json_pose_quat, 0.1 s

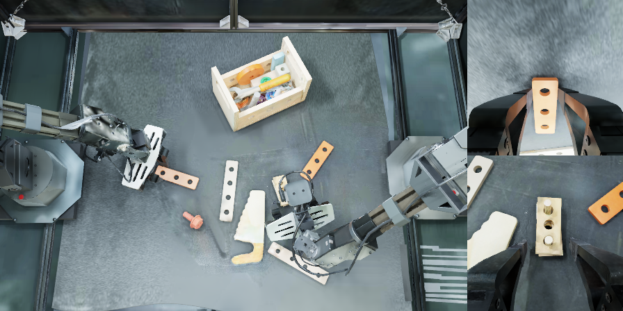R -52 -122 26, 65 20 -74, 30 -95 0, 49. L 24 181 14, -5 -17 -98, 94 -33 1, 28. Camera -241 5 1034, 29 0 -96, -1 -100 0
{"right": {"position": [-0.052, -0.122, 0.026], "rotation": [0.055, -0.921, -0.141, -0.359], "gripper": 0.049}, "left": {"position": [0.024, 0.181, 0.014], "rotation": [0.056, 0.811, 0.577, -0.071], "gripper": 0.028}}

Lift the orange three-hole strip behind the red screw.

{"right": {"position": [-0.053, -0.121, 0.036], "rotation": [0.057, -0.921, -0.139, -0.359], "gripper": 0.050}, "left": {"rotation": [0.055, 0.811, 0.578, -0.072], "gripper": 0.000}}
